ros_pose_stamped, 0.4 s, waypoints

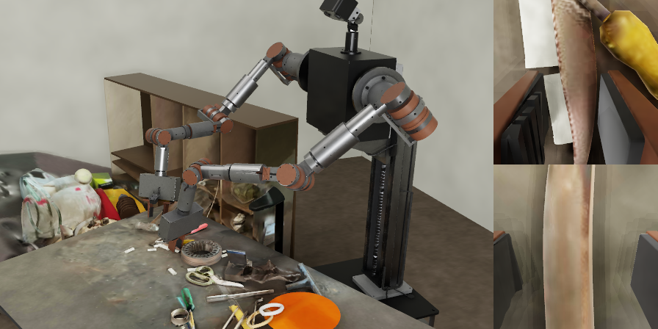R 624 -161 33, 17 22 -96, 78 -63 0, 50. L 610 61 17, 15 -28 -95, -88 -47 0, 22. Camera 947 1675 898, -32 -88 -34, -94 34 0
right_pose: {position: {x: 0.6241, y: -0.1614, z: 0.0328}, orientation: {x: -0.893, y: -0.428, z: -0.126, w: 0.061}}
right_gripper: {position: 0.0500}
left_pose: {position: {x: 0.6103, y: 0.0613, z: 0.0169}, orientation: {x: 0.846, y: -0.508, z: 0.140, w: 0.082}}
left_gripper: {position: 0.0217}

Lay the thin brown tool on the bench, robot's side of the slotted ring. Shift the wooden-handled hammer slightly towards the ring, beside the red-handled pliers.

right_pose: {position: {x: 0.6209, y: -0.1623, z: 0.0190}, orientation: {x: -0.893, y: -0.429, z: -0.123, w: 0.058}}
right_gripper: {position: 0.0103}
left_pose: {position: {x: 0.6104, y: 0.0588, z: 0.0171}, orientation: {x: 0.847, y: -0.507, z: 0.139, w: 0.082}}
left_gripper: {position: 0.0000}
